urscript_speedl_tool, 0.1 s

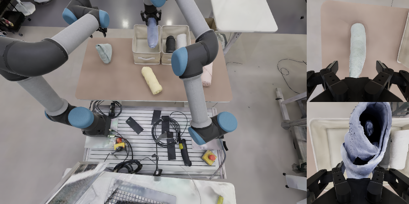R -1 739 867, 9 100 0, 100 -9 -3, 56. L -380 774 784, 0 100 0, 100 0 8, 85. Camera 1000, 1 94 35, 100 -1 0

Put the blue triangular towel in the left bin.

speedl(in_tool([0.000, -0.009, 0.058, 0.00, 0.00, 0.00]), a=5) # right
rq_move(204) # right
speedl(in_tool([0.000, 0.000, 0.000, 0.00, 0.00, 0.00]), a=5) # left
rq_move(0) # left
